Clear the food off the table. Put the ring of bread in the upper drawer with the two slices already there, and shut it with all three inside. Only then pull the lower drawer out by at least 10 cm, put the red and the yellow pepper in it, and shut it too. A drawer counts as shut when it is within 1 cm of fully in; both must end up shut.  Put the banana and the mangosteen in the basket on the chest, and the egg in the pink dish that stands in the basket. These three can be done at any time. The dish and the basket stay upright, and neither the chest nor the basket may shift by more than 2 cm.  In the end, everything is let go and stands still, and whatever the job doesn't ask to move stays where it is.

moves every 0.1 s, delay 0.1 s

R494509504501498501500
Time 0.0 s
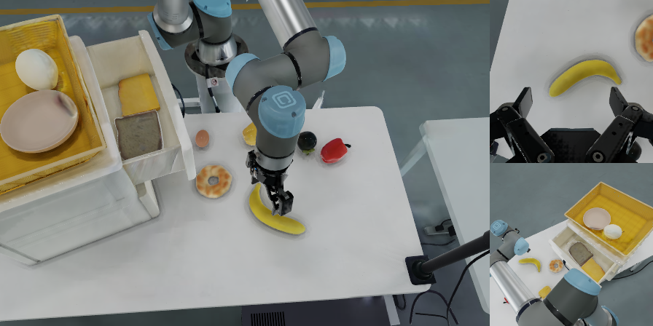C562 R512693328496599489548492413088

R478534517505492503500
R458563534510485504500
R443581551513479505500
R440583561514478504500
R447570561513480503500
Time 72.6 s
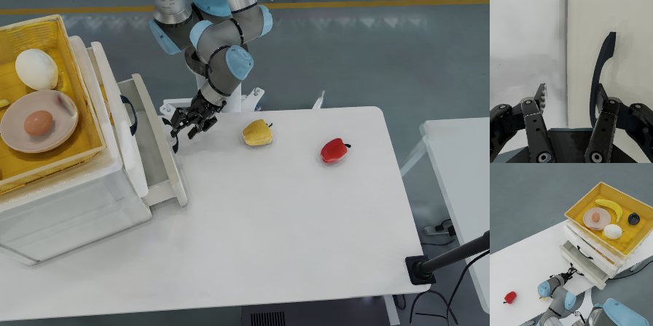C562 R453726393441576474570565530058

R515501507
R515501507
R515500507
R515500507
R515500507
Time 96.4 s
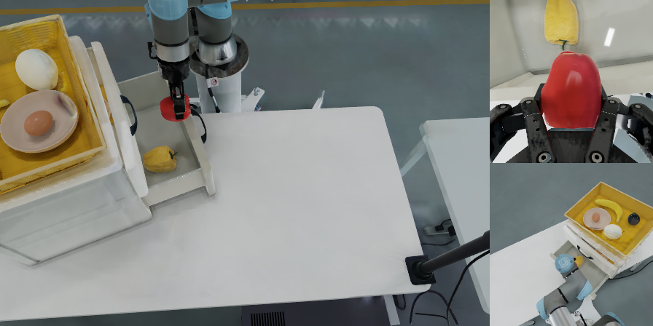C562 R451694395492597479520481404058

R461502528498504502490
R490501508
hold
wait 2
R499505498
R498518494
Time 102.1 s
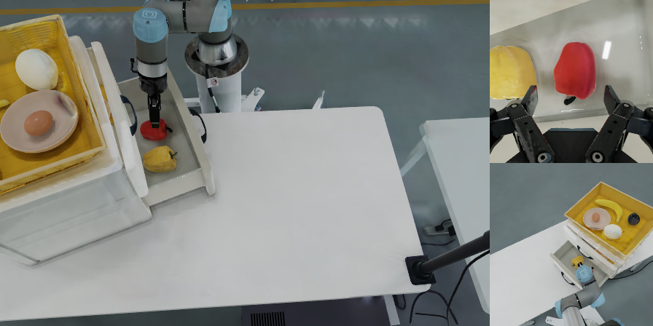C562 R434718402484597479516482403078

R510480479508499520500
R514470474506497524500
R519461469503495527500
R525453465500493529500
R530448463497491528500
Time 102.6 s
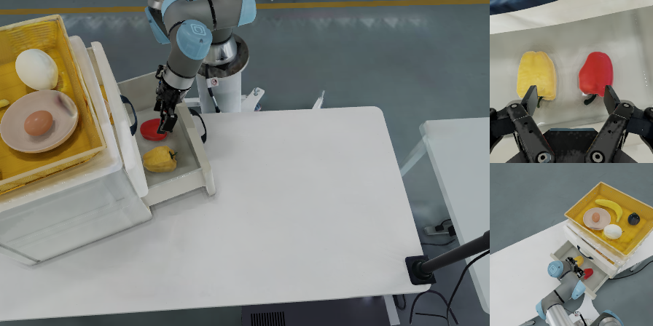C562 R440706391452587487523498403078

R534447465494489525500
R535451469493489521500
R531460475493491516500
R521474484495494510500
R509489493498497504500
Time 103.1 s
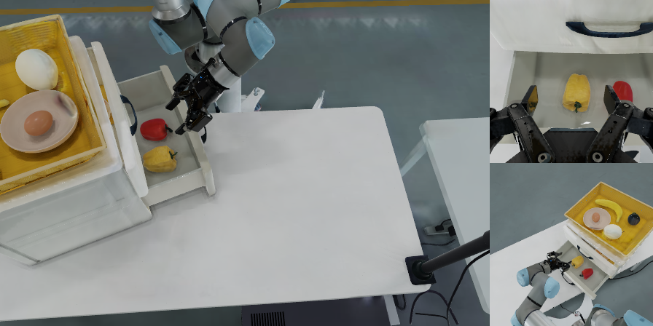C562 R454684377429564471538500408078

R503498499
hold
hold
hold
R512515502
R538546510
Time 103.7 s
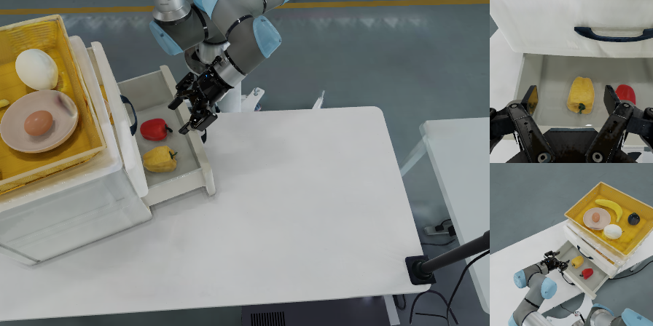C562 R456683376428562469540500408078

R558571521
R551564523
R524533514
R505509504
hold
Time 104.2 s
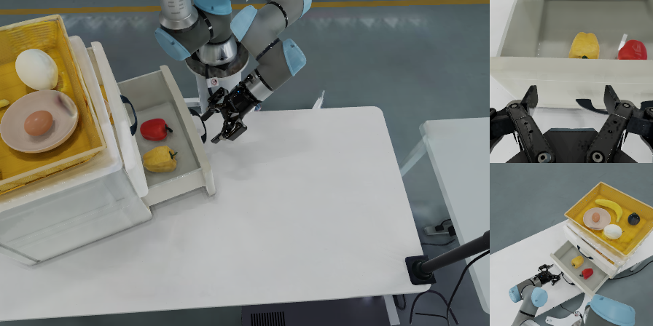C562 R474704383428562469540500408078

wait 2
R498506499
R496511498
R494516498
R494515498
R494516498
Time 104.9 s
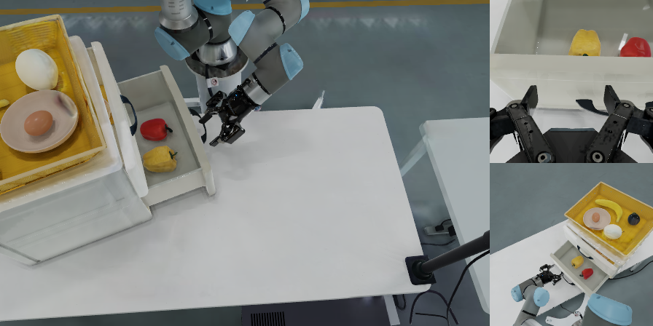C562 R472708382428562469540500408078

R494515497
R494516498
R496511498
R493506497
R488501495
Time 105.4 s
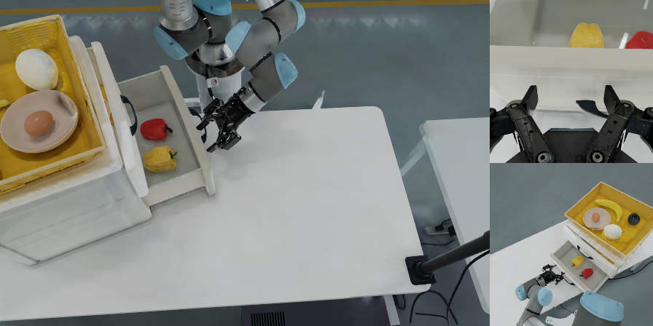C562 R470714381428562469540500408078

R484500494
R484500494
R485501494
R485501494
R485501494
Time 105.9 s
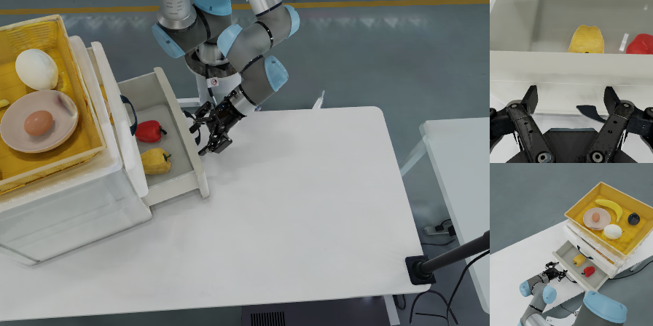C562 R463714378428562469540500408078

R489500496
R489500496
R488500495
R484501493
R485501493
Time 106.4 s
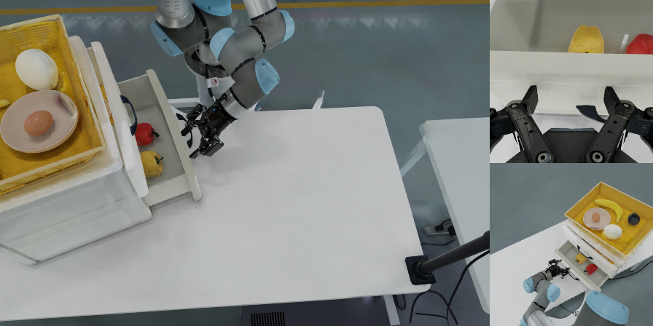C562 R458714376428562469540500408078

R485501494
R485500494
R484500494
R489500496
R489501496
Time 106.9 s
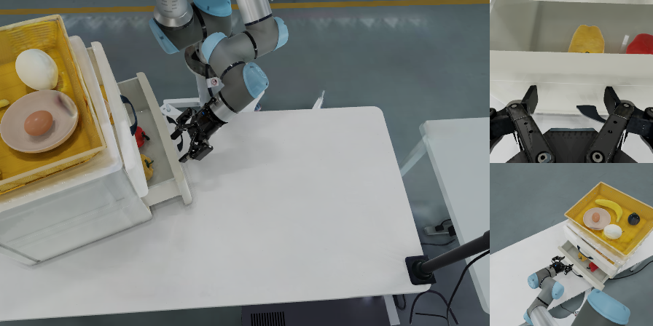C562 R451714373428562469540500408078

R488501495
R484501494
R485500494
R485500494
R485500494
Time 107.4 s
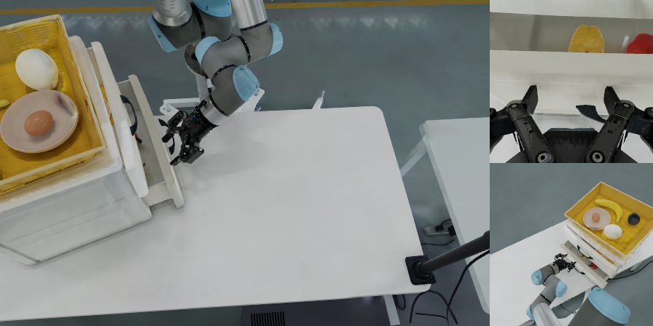C562 R445714371428562469540500408078

R485500493
R490500495
R490500495
R488500495
R484500493
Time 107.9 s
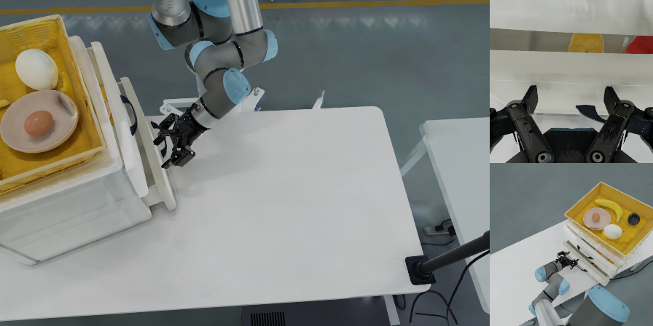C562 R439714368428562469540500408078

R485500493
R485500493
R485500493
R485500493
R490501496
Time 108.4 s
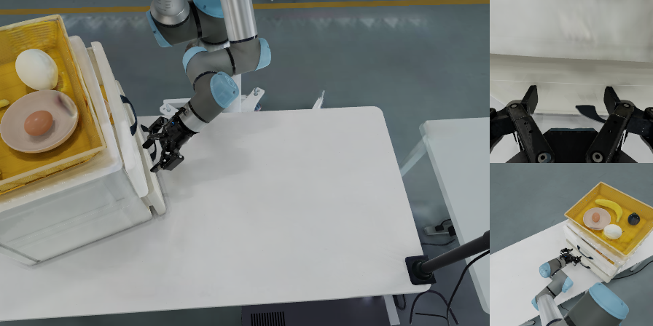C562 R432714366428562469540500408078

R494501497
R496501498
R495501498
R495500497
R497500498
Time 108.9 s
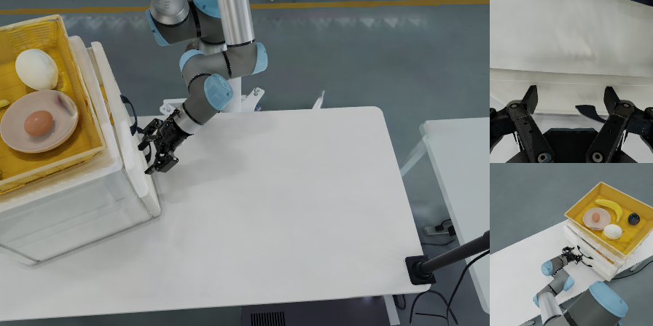C562 R429714364428562469540500408078

R498500499
R503496501
R507491503
R508490503
R508489503499500500511
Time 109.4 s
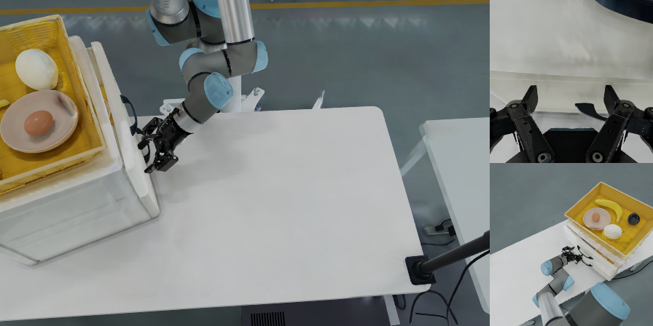C562 R430712365428562469540500408078

R508489503499500500511
R510487504499500500510
R510488504
R510488504
R506492502
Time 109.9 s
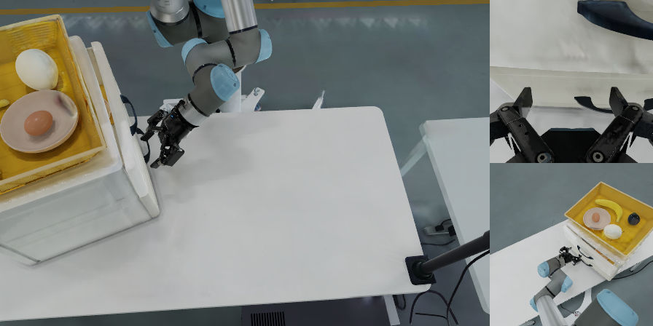C562 R434707367428562469539500408088

R503496500
hold
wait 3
R503498500
R510492501
R519483504
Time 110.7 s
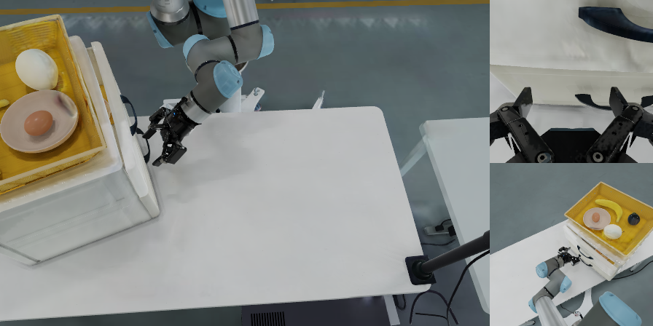C562 R436705367428561469540500408088

R526475507
R528471510
R528469512
R524471514
R519475513
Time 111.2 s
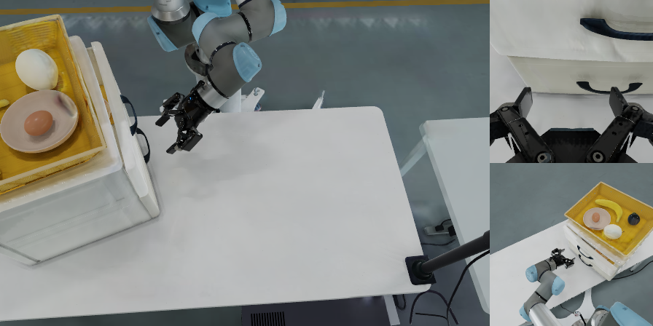C562 R447694371428561469540500408088

R511484510
R505492504
R501498501
hold
hold
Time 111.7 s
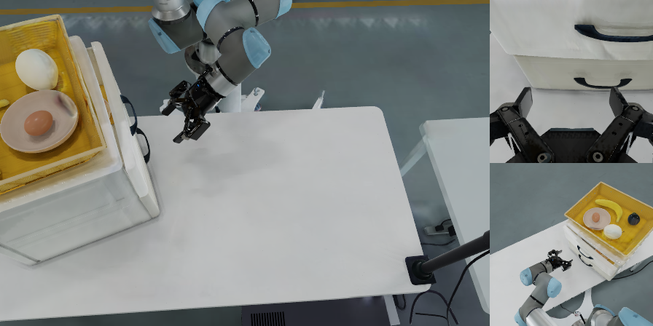C562 R451688374428561468540499408088

hold
hold
hold
hold
hold
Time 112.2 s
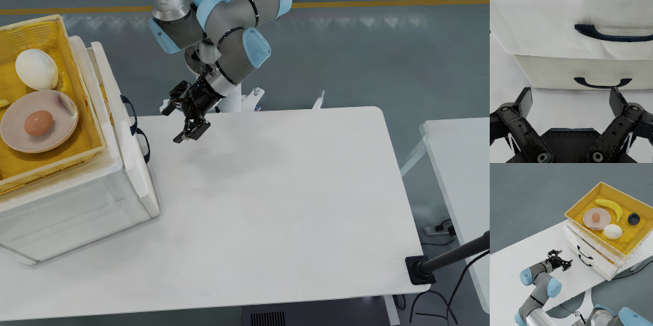C562 R451688374428561468540499408088

hold
hold
hold
hold
hold
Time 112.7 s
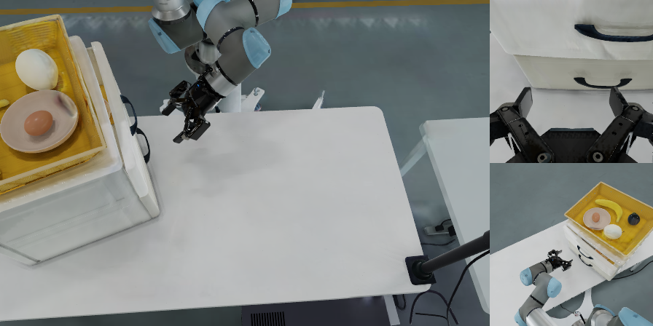C562 R451688374428561468540499408088

done
